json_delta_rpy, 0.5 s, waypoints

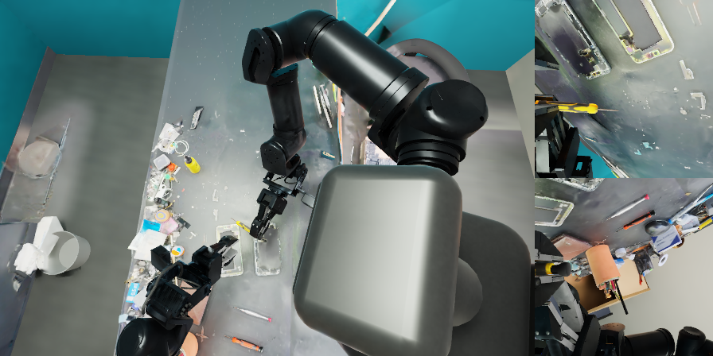R 228 -29 148, 18 97 -15, 39 7 92, 13. L 279 28 165, -33 -63 -70, 10 -76 64, 34. Camera 178 26 897, 9 -28 -96, -95 -30 0

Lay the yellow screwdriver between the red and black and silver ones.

{"right": {"position": {"x": 6.4, "y": 15.1, "z": 10.8}, "rotation": {"roll": 5.4, "pitch": -3.6, "yaw": 2.9}, "grip": 0.00}, "left": {"position": {"x": 8.8, "y": -13.0, "z": 12.7}, "rotation": {"roll": -2.0, "pitch": 0.9, "yaw": -0.1}}}
